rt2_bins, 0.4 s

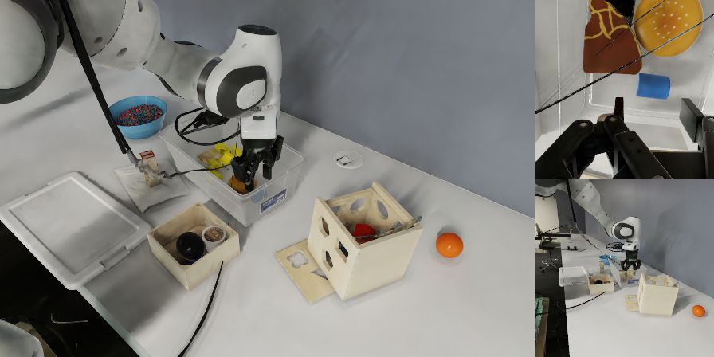R 597 71 70, -1 0 -100, 100 -2 -1, 54. Camera 89 -397 661, 58 50 -64, 65 -76 -1

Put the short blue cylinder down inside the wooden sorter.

0 128 128 127 128 128 128 97
